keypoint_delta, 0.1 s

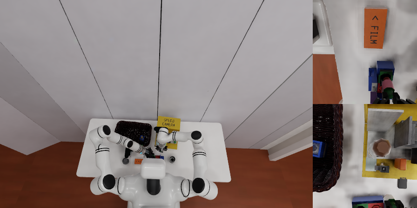R 52 1327 393, 0 100 0, 100 0 -6, 12. L -14 1342 355, 50 86 -2, 2 1 100, 12. Camera 1435, 1 85 52, 100 -1 0

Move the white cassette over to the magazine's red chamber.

R500500500512500499488500501 L500505498502499489502500513
